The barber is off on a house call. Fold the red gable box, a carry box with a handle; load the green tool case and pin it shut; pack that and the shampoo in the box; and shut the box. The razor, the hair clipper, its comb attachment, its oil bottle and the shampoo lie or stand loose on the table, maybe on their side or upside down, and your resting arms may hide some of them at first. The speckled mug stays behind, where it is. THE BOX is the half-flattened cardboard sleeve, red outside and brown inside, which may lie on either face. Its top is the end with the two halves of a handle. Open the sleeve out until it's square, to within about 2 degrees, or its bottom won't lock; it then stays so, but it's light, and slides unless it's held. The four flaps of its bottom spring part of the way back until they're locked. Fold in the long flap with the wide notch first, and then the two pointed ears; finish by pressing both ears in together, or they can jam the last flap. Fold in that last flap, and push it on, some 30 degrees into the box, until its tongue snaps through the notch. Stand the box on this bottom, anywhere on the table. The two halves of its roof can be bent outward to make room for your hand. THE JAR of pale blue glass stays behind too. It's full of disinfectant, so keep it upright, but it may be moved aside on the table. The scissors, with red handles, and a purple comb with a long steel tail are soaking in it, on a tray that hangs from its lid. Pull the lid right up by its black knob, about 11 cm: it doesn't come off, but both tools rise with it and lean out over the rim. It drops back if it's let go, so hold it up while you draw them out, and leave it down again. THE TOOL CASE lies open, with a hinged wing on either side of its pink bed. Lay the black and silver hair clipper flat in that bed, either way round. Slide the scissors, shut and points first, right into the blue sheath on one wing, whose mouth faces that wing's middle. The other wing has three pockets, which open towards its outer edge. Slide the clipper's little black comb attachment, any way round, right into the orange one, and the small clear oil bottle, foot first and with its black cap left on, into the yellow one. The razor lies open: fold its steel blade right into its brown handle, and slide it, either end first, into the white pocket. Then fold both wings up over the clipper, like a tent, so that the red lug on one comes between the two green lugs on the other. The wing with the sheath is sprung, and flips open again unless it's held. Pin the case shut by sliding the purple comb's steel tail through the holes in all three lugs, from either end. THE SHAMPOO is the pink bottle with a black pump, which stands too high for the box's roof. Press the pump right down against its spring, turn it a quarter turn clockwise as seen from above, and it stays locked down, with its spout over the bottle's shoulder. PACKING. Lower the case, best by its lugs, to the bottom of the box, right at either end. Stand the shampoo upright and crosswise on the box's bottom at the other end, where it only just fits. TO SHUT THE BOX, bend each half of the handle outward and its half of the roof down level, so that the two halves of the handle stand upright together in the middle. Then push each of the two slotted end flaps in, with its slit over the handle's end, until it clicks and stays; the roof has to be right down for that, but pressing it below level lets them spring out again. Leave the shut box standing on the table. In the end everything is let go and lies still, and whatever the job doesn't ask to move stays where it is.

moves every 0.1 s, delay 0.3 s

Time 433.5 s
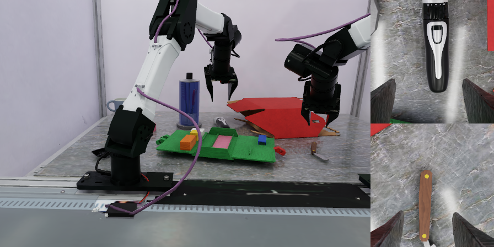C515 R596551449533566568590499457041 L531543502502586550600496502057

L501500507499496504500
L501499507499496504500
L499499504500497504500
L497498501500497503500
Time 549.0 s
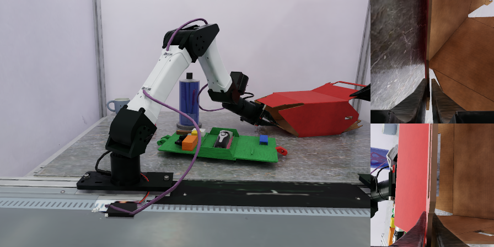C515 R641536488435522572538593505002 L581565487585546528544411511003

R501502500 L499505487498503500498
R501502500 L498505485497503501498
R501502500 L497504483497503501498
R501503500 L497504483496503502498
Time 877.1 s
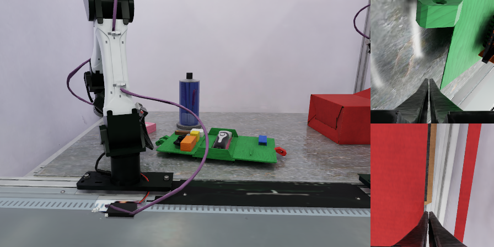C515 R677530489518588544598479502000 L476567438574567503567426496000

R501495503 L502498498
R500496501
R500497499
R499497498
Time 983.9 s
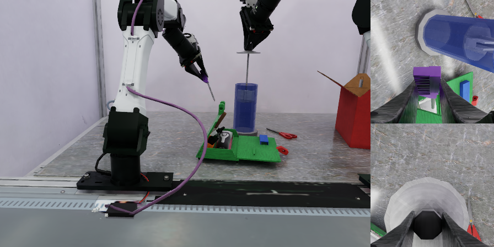C515 R550497492474565571594500535022 L517526501561573531579443476017

R500494503 L496512468480511502490
R500494503 L497509472482510501490
R500494503 L497510473483509501490
R499494503 L497509474484508500490
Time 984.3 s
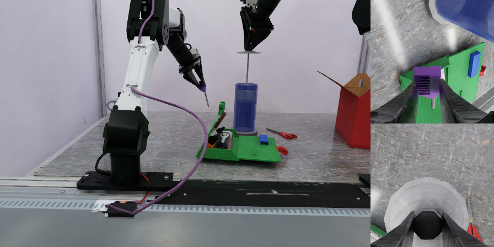C515 R550497493474565572594500534022 L516533497559580511580444478017

R500494502 L498506476486507500490
R500494502 L498505477487506500490
R500494502 L498505478488505500490
R499494503 L499503480489504499490
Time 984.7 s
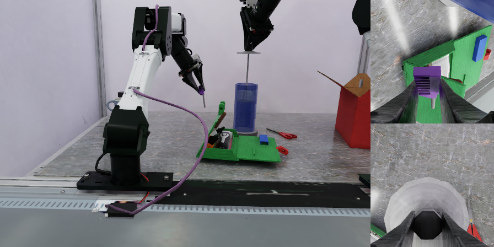C515 R550498493474565572594500534022 L515536495557582500580444480017

R499494503 L499502482491504499490
R499494503 L500499485493503498490
R499494502 L500498487494503498490
R499494502 L501497488495502498490
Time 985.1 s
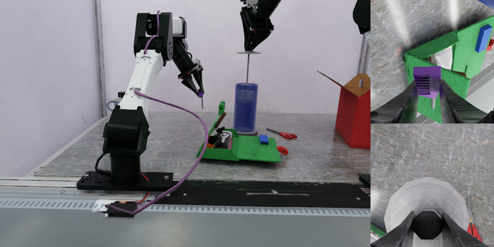C515 R551497492474565572594500533022 L514538492556583493581444481017

R499495502 L501498488495502498490
R499495502 L501499489495502498490
R499495502 L501499491496501498490
R499495502 L500500494497501499490
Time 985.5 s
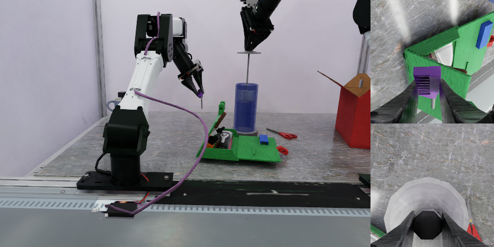C515 R551497493475564572594500533022 L514538491556583491580444481017

R499495502 L500501497
R499495502 L500501498
R499495502
R499496501
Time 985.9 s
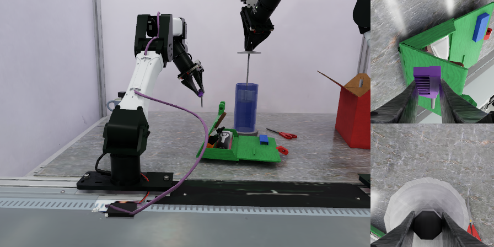C515 R551497493475564572594500533022 L514537489557581488579442481017

R499496501
R499496501
R499497501
R499497501
R499498501
hold
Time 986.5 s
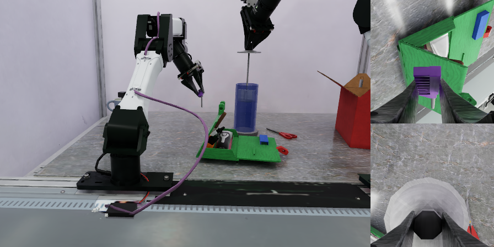C515 R551497493474564573594500533022 L514537489557581487579442482017

hold
hold
hold
hold
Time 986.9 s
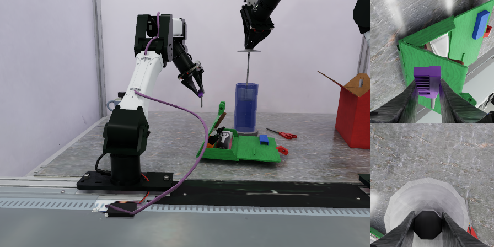C515 R551496493474563573594500534022 L514537489557581487579442482017

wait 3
R499511500
R499521501
R499530501
R498538501
R498542500
R498544500
R499545500
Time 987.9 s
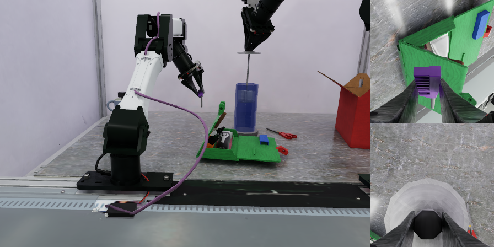C515 R551499493474561575594500533022 L514537489557581487579442482017

R499544500
R499535500
R499532500
R499529499
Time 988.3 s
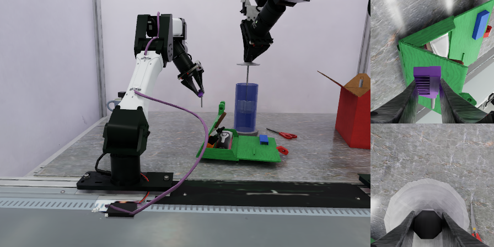C515 R551508493474561574594500533022 L514537489557581487579442482017

R500530498
R499529498497499499490
R499526497497499499490
R499525497497499499490
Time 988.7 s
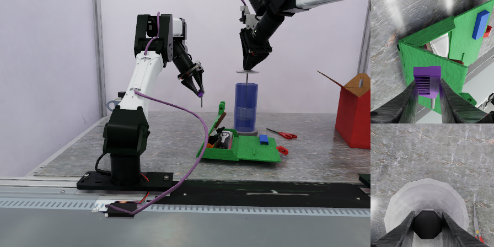C515 R551514494474561575594500533022 L514537489557581487579442482017

R499524496497499499490
R499524496497499499490
R499524496497499499490
R499523495497499499490
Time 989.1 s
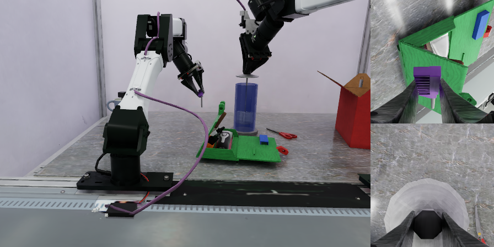C515 R551518494474561575594500533022 L514537489557581487579442482017

R500521495497499499490
R500519495497499499490
R500517495497499499490
R500516495497499499490
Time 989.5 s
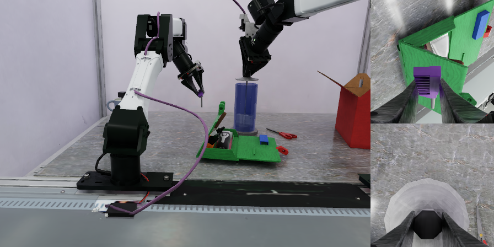C515 R551520494474561575595500533022 L514537489557581487579442482017

R500516495497499499490
R500516495497499499490
R499514495497499499490
R499511495497499499490
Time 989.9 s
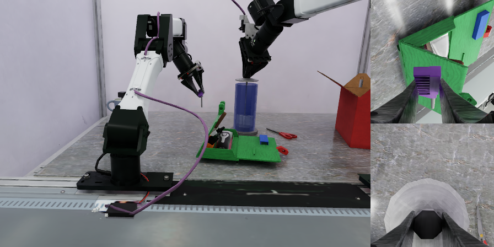C515 R551520494474561575595500533022 L514537489557581487579442482017

R500508495497499499490
R500507495497499499490
R500506495497499499490
R500506495497499499490
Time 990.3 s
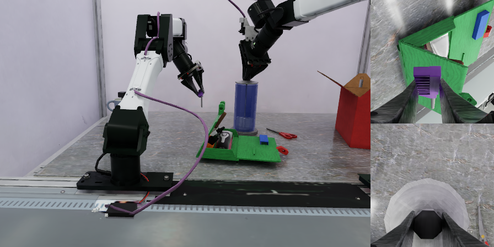C515 R551522494474561575595500533022 L514537489557581487579442482017

R500505495497499499490
R500506496497499499490
R500505496497499499490
R500505496
R500505496
R500505496
R500505496
R500505496
R500505496
R500505496
R500505496
R500504496
R500504496
R500504496498499499523
R500504497498499499524
R500503497499499499522
R497499501
R496499501
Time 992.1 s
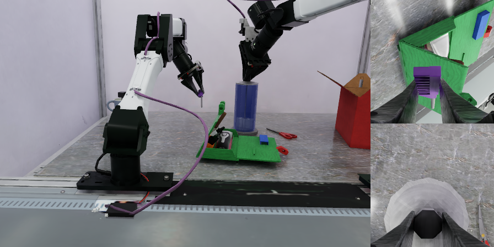C515 R551523494475562574594499533032 L514538489557581487579442482017

R496499501
R497499501
R498492498
R500485494
R507469483500500501500
R514452473499500501500
R523462476496499500522
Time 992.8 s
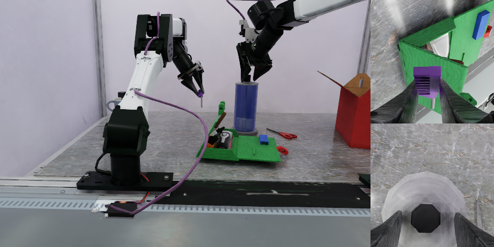C515 R552524493475564573594498533044 L514538489557581487579442482017

R528476483494497499522
R531500488491496498516
R534522493488496495500
R532532494488496495500
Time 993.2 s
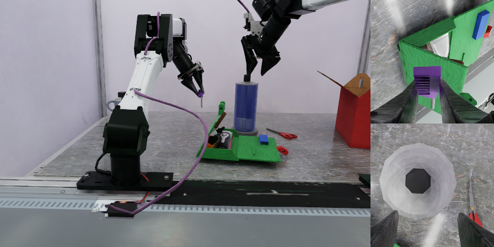C515 R557516485475568569594498535066 L514538489557581487579442482017

R529537492488495495500
R518525493492496497500
R516524495493496497500
R516526498494496498500
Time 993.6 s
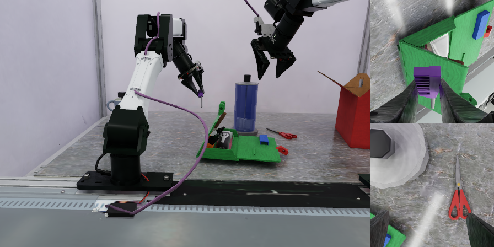C515 R568524482479579558593498537066 L514538489557581487579442482017

R521535497492496497500
R517529499494497498500
R515530501494497498500
R513534501494497498500
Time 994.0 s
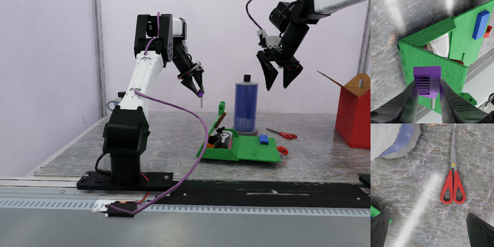C515 R575532479480585550591497541066 L514538489557581487579442482017

R516541500493497497500
R514538502494498497500
R511534504495498498500
R507527506497498499500
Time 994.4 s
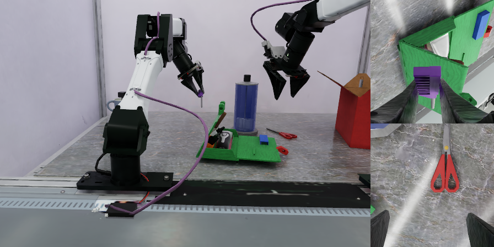C515 R581539477482589543590498543066 L514538489557581487579442482017

R506526506498498500500
R506525505498498500500
R505523505
R503520506499499500500
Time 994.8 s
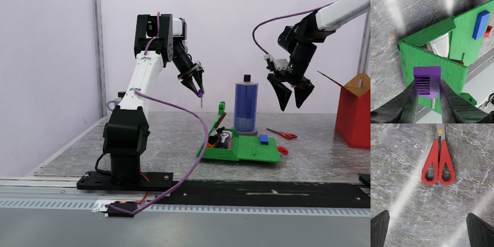C515 R585547476484592537589497545066 L514538489557581487579442482017

R502519506
R502518506499500500500
R503519505
R504518505498500500500
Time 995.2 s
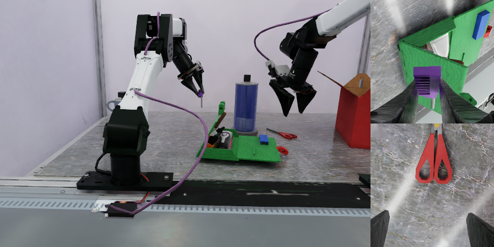C515 R587550476485593535589498546066 L514538489557581487579442482017

R502516505
R501513505
R499511504
R499509504
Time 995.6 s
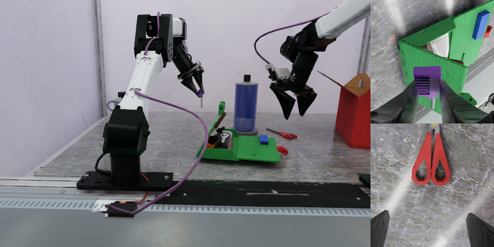C515 R588553476485593533588497547066 L514538489557581487579442482017

R499509505
R499509505
R499508504
R500506502
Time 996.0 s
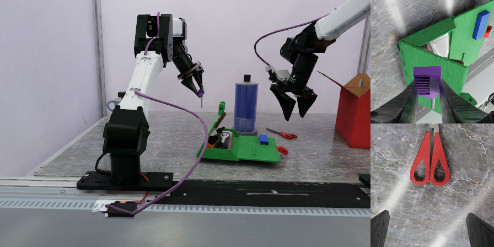C515 R588554476485593532588498547066 L514538489557581487579442482017

R500503501
hold
hold
hold
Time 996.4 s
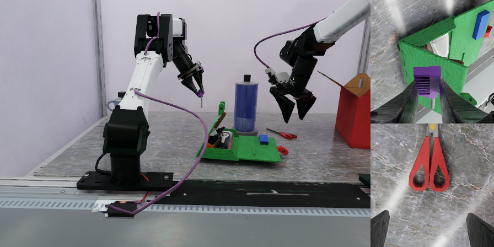C515 R588556477485593532588498547066 L514538489557581487579442482017

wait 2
R500510500
R499520500
R499520500
R499522502
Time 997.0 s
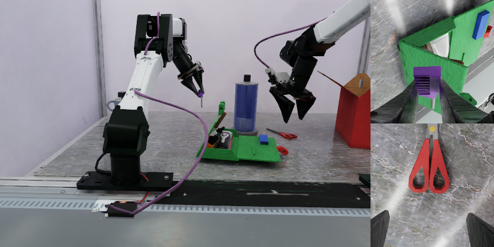C515 R588556477485593533588498547066 L514538489557581487579442482017

R498517505
R497516506
R498512505
R498507503
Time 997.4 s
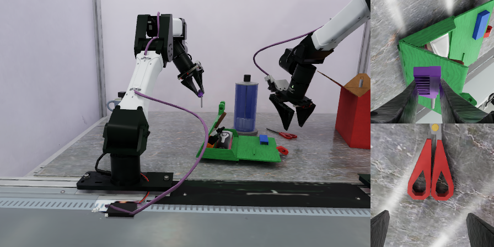C515 R588562476485594531588499547066 L514538489557581487579442482017

R498502503
R498503503
R499507502
R499509501
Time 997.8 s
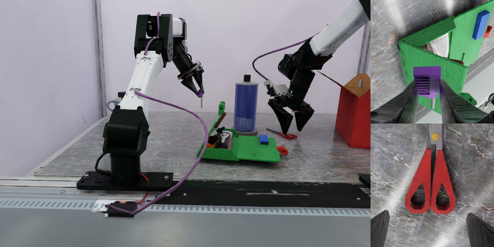C515 R588566477485594532588498547066 L514538489557581487579442482017

R499511501
R499510501
R498510502
R498507502
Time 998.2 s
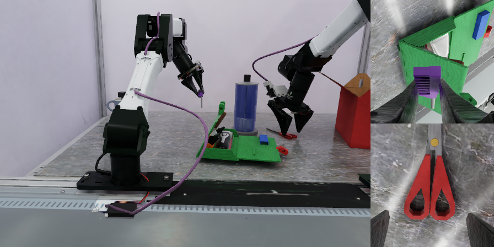C515 R588568477485593532588498547066 L514538489557581487579442482017

R499505502
R499502501
hold
hold
